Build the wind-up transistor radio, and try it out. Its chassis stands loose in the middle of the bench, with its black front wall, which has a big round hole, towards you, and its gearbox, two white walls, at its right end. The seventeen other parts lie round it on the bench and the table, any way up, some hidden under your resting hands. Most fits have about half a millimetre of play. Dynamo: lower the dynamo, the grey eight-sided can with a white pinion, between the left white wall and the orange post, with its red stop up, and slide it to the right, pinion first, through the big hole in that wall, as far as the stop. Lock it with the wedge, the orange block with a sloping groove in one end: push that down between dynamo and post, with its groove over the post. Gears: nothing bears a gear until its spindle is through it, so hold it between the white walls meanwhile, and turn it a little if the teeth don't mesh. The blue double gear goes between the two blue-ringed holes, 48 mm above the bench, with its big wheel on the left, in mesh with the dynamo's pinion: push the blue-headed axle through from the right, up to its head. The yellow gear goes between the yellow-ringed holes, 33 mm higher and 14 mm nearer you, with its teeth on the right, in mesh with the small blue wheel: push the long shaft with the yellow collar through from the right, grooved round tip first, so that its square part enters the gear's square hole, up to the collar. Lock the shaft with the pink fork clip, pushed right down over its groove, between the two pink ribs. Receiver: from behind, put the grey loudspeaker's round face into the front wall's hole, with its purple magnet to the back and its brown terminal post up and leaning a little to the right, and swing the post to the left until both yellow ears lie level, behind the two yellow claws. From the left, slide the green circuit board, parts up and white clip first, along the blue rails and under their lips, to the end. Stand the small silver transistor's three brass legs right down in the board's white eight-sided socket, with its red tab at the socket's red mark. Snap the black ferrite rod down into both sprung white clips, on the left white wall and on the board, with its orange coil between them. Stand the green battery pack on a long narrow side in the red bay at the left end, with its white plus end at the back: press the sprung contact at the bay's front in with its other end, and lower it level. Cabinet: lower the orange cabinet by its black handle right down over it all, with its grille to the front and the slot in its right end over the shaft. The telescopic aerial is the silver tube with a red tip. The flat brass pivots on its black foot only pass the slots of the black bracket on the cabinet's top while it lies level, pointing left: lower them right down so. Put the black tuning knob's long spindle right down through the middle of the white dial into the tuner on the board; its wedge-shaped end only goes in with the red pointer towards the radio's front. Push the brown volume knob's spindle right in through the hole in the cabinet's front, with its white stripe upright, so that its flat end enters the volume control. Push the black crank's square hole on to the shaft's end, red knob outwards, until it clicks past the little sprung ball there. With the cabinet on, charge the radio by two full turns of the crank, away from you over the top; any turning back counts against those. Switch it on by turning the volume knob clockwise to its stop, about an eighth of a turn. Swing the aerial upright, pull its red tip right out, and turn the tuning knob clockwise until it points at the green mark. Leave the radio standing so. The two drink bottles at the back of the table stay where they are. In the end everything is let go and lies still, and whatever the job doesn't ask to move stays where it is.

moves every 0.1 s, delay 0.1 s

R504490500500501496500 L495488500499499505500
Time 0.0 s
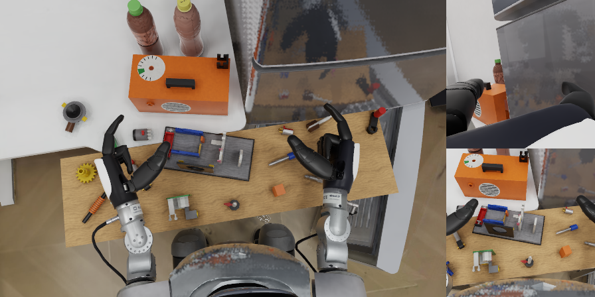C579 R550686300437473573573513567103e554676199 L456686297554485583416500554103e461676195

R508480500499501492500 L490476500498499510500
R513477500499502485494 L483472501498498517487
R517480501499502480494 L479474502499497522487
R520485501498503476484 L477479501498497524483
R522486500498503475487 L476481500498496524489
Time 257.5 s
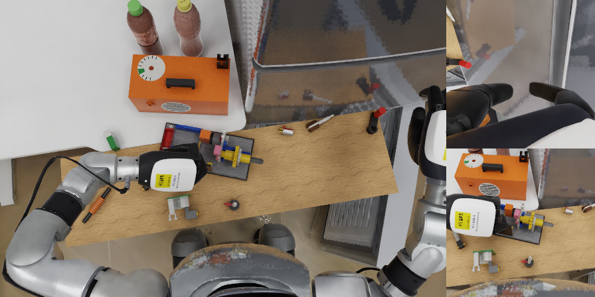C579 R595655302502560580497420560021e570673209 L484700287534581548592483464016e428640236

L499500500500500500514
L496501501500500500511
L494500502
L493498504
L492498504
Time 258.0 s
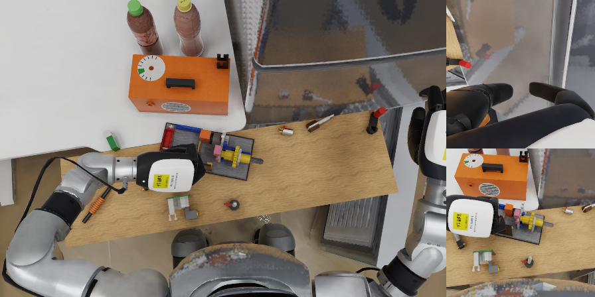C579 R595655302502560580497420560021e570673209 L482701287534582547592482464018e428640236

L492499505
L495499504
L496499504
L497499504
L497499504
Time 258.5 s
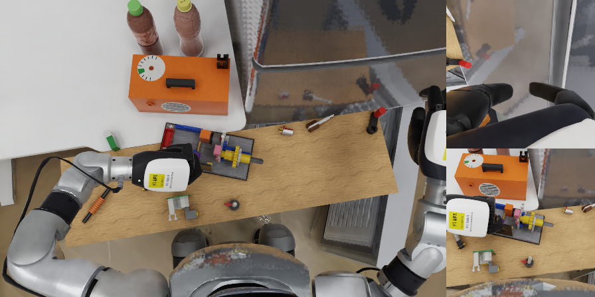C579 R595655302502560580497420560021e570673209 L481701287535581546591481464018e428640236

L498499503
L498499504
L498499503
L498499503
L498498503
L498499503
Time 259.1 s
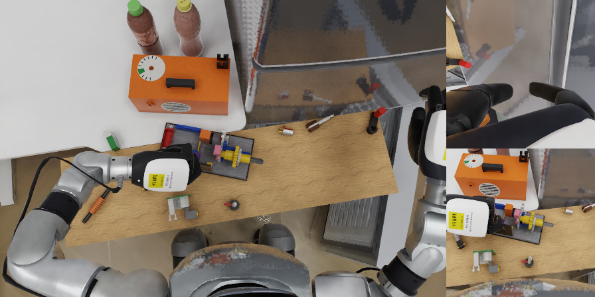C579 R595655302502560580497420560021e570673209 L480701287534581547592482464019e428640236

L499499502
L499499502
L500499502
L500499502
hold
hold
L500499500500500500508
L499500500500500500508
L500500499500500500506
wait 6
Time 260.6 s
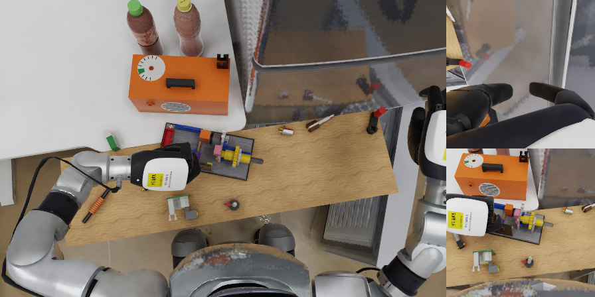C579 R595655302502560580497420560021e570673209 L480701288533581548592483464023e428640236

hold
L501494501
L501488503
L502478505
L503470506
L502462498499499497505
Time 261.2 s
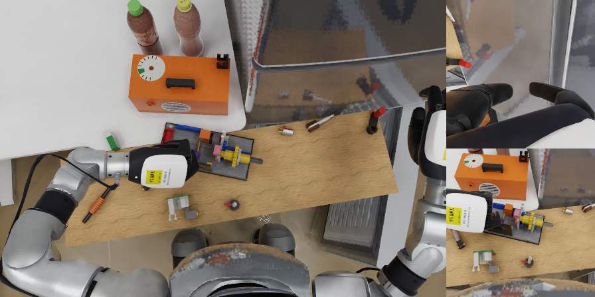C579 R595655302502560580497420560021e570673209 L478696290530582549593486465024e427636234

L502458488498498496505
L501476474498496495517
L502496465498496495516
L502508461499496494510
L501510461500496494511
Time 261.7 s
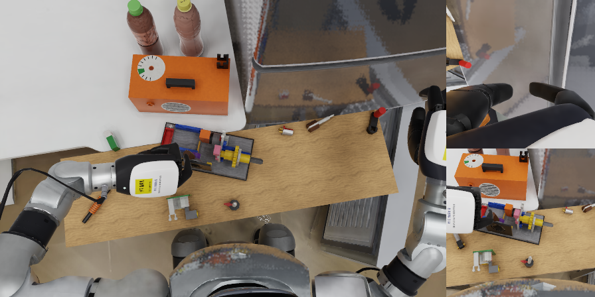C579 R595655302502560580497420560021e570673209 L474690281526582551595486474037e426628226

L500511461500496495510
L499513461500496495507
L501509471500498496500
L500511469499498496500
L498514464499497497500
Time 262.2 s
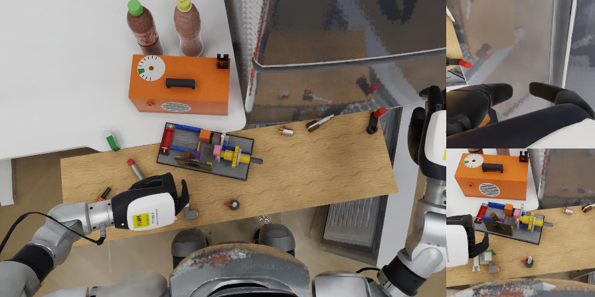C579 R595655302502560580497420560021e570673209 L471694269524580555597483482043e426624219

L496517459498496497500
L497517458499496497500
L498518459498496497500
L499517463498497497500
L503519470498498497500
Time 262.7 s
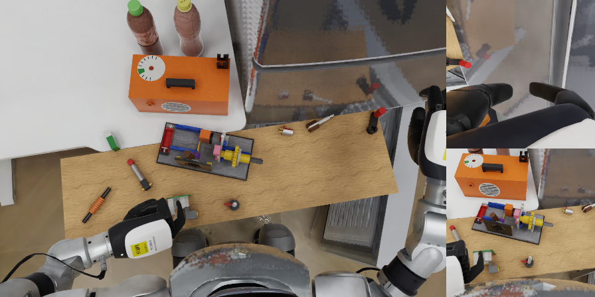C579 R595655302502560580497420560021e570673209 L468701256520579558598482492043e425627217

L506520475497499497500
L507519477496499498500
L508515482496501498500
L511512486496502498500
L513511489495503498500
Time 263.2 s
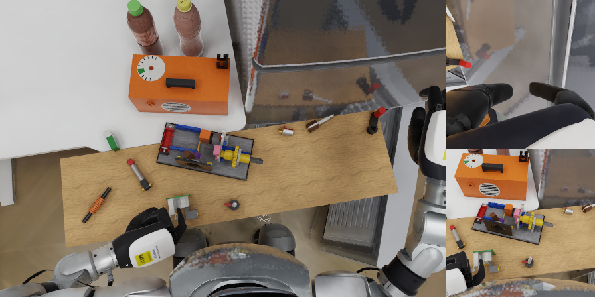C579 R595655302502560580497420560021e570673209 L468707255517578560598481496043e425634217

L512510488495503498500
L512510488495503498500
L512509488495503498500
L513509489495503498500
L512508487495504497500
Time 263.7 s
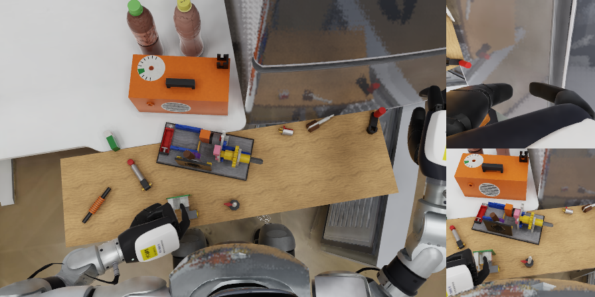C579 R595655302502560580497420560021e570673209 L469710257516578560598482496043e425636218

L511506485495504497500
L508504484495503498500
L508504484495503498500
L508504484495503497500
L508504484495503497500
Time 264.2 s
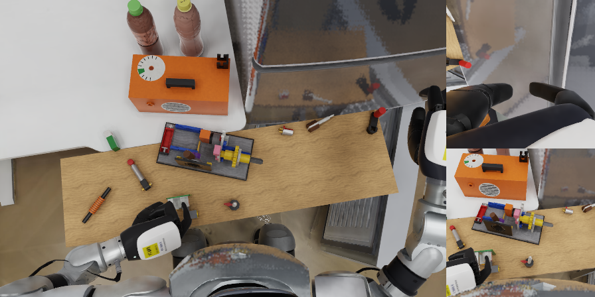C579 R595655302502560580497420560021e570673209 L470711257518578560598482495043e425637218

L507503485496502498500
L504503489497501499500
L504500495
L502499498
L502499499
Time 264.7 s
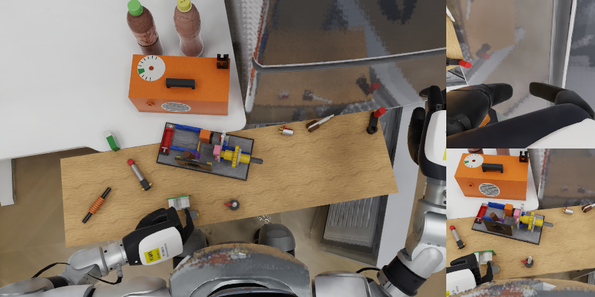C579 R595655302502560580497420560021e570673209 L472712254520580556598480494043e425638218

hold
hold
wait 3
L502500501500501500500
L504501502
L505502504
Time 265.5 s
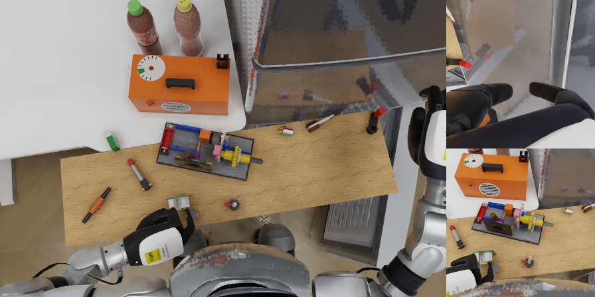C579 R595655302502560580497420560021e570673209 L473711254521580556598479493043e425638218

L505504505
L503503506
L503503506
L503503507
L503503507
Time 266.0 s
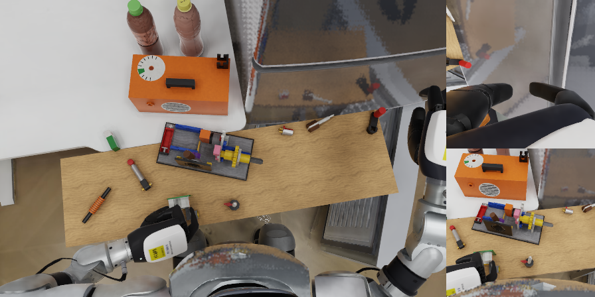C579 R595655302502560580497420560021e570673209 L475713255521580556597479493043e425639219

L502503507
L503503508
L502503507
L502503508
L502504508
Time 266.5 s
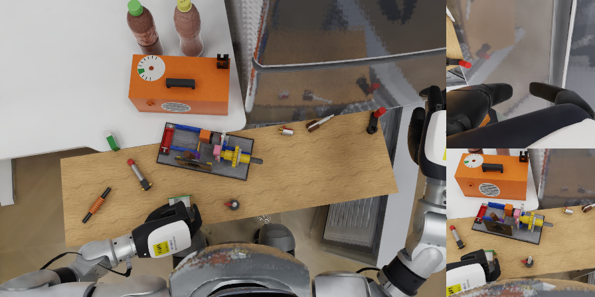C579 R595655302502560580497420560021e570673209 L477714257522580555597479493043e425641220

L502504508e501504509
L500502506e501502508
L498502502
L496502500
L497500504
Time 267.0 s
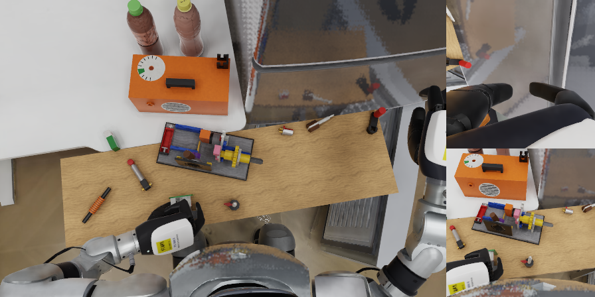C579 R595655302502560580497420560022e570673209 L478715258522580555597479491043e425642222

L497500504
L497501504
L497500503
L498500503
L499500502
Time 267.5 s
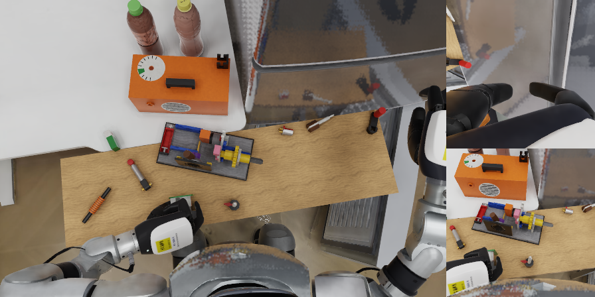C579 R595655302502560580497420560022e570673209 L477715259521580556598479492043e425642222

hold
hold
hold
L501499500501501499460
L501499500501501500460
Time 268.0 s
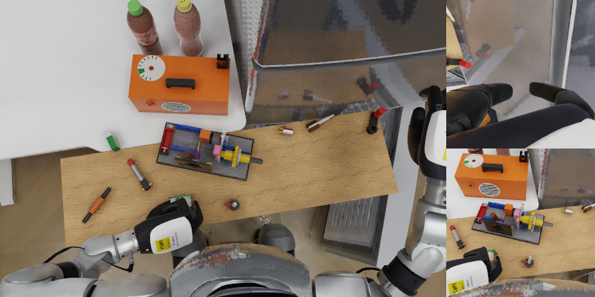C579 R595655302502560580497420560022e570673209 L477715259522580556598479492027e425642222

L500500500501500500479
L500500500500500500480
L499500501500500500480
L500500500500500500480
hold
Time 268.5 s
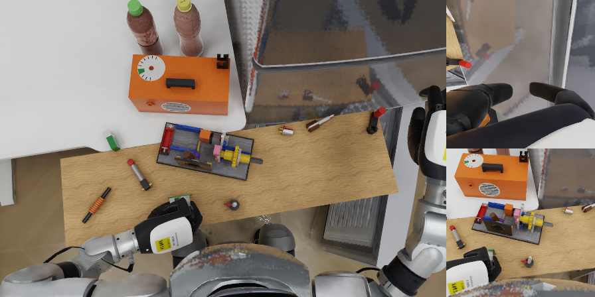C579 R595655302502560580497420560022e570673209 L477715259522580556597479492026e425641222

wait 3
L500497500
L500494500
L501488499
L503484499
L503477499498499497490
L504472498497497494490
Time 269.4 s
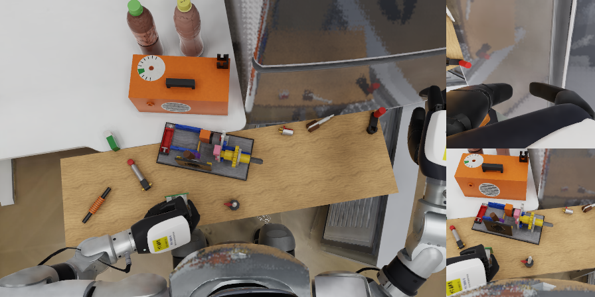C579 R595655302502560580497420560022e570673209 L476710260520580557598480494026e425638221

L503478497494492489490
L503486499492488484490
L501493500491486483490
L499496502492486483490
L498499502492486483490
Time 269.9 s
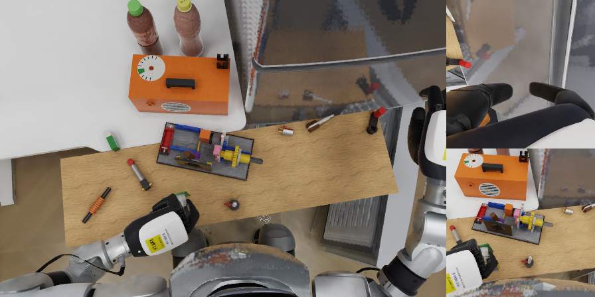C579 R595655302502560580497420560022e570673209 L476704259527581552591461512026e425636219

L498501501492486483490
L496502501491486484490
L497502502492486484490
L498502502492486484490
L498503501492486484490
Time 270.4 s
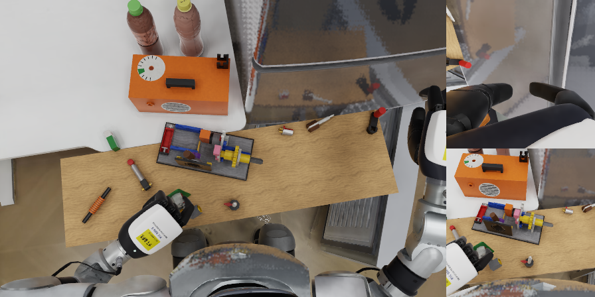C579 R595655302502560580497420560022e570673209 L475705259536579549574443537026e425641218

L498502501492486484490
L499502501492487483490
L499501501492487483490
L499502501492487483490
L499501500492486483490
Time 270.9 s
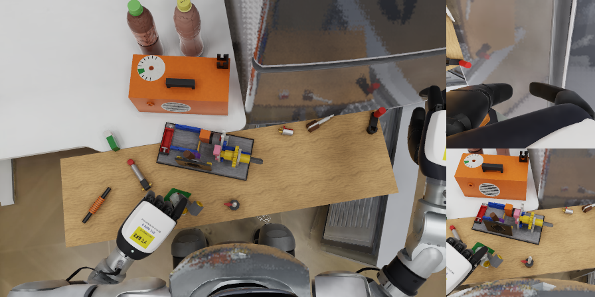C579 R595655302502560580497420560022e570673209 L474707260544576549549434558026e426647216

L499501500492486483490
L499501500492487483490e503508486
L499501501492487483490e503508484
L500499503494487483490
L500498506494487483490
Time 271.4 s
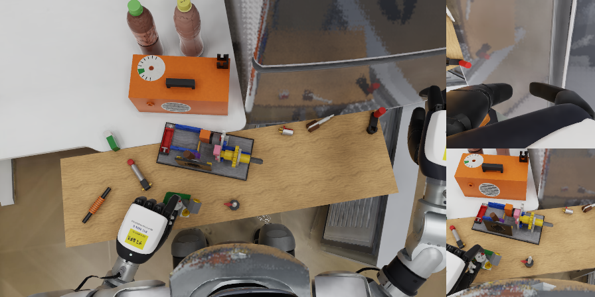C579 R595655302502560580497420560022e570673209 L473709260550570550518435574026e428651211

L500499503493487482490
L500500501492486482490
L500500500492486482490e505507482
L500500500493486483490e506506480
L501496505495487482490
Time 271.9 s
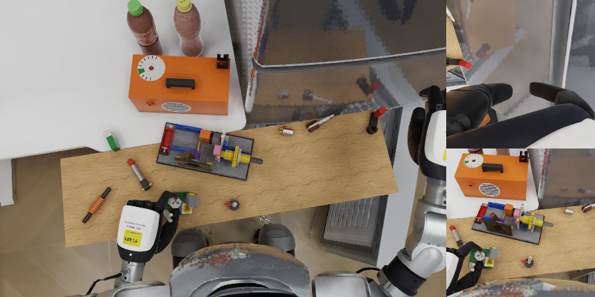C579 R595655302502560580497420560022e570673209 L472711259555564553486445582026e430654208

L502497506495487482490
L500500503493486482490
L501501501492486482490e507505483
L501502500492486482490e509504480
L501500504494486482490
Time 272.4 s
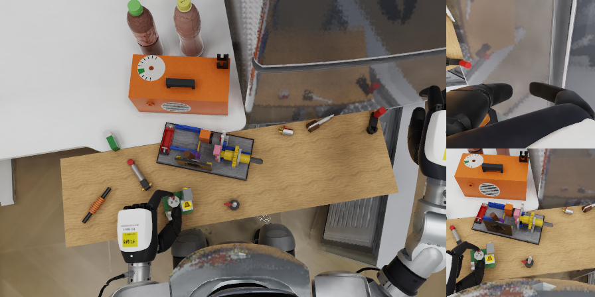C579 R595655302502560580497420560022e570673209 L471712260557557559456461581026e432656202

L501503505494487482490
L501505503494486482490
L502507501496491487490e511508487
L502508500498495492490e510507487
L502506501500499497490
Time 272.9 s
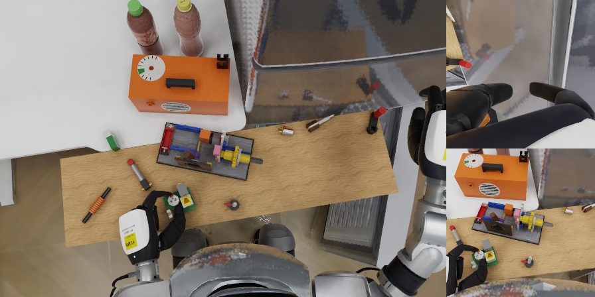C579 R595655302502560580497420560022e570673209 L470716261557551565436478573026e436659197

L504504501502501498490
L505504500
L505504499501500497490
L505501499e506503494
L506499499e505501493
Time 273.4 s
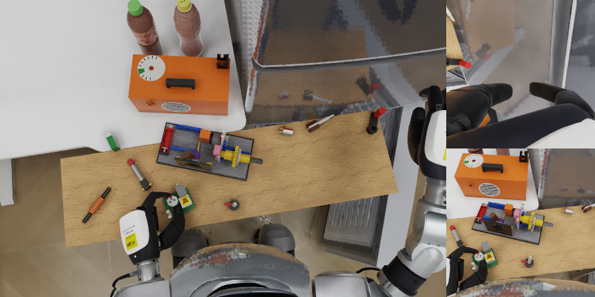C579 R595655302502560580497420560022e570673209 L469719261557550565435479573026e438661196

L505496501
L505496500502502499490
L505496499
L506496499
L504497499
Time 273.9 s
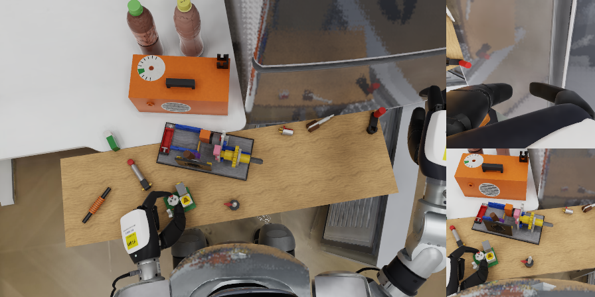C579 R595655302502560580497420560022e570673209 L470719262558549566435479573026e439661195

L503498499
L502499500
hold
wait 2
L500502500501499500490
L500505500503498500490
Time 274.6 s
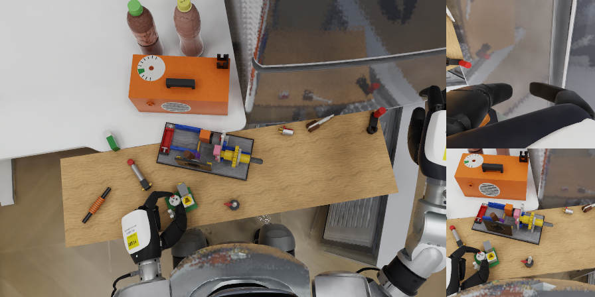C579 R595655302502560580497420560022e570673209 L471719262558548566435479573026e440662195

L500507499
L499507498
L499506499
L499507499e506503495
L500500500500500500490
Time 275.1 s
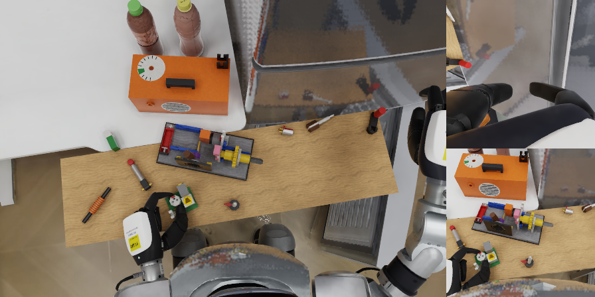C579 R595655302502560580497420560022e570673209 L471720262557545569433476571026e442664194

L500500500
hold
hold
hold
Le497500505
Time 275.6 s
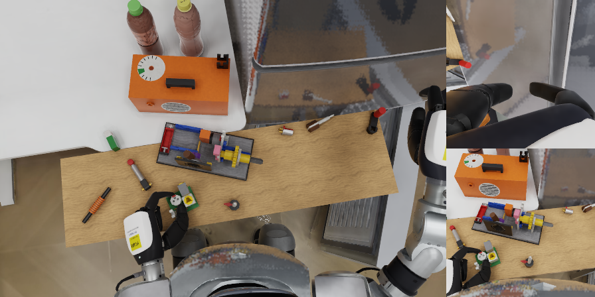C579 R595655302502560580497420560022e570673209 L471720262557545569434476571026e443664194

Le497500504
L499503498
L498501499
L498501500
L498501500
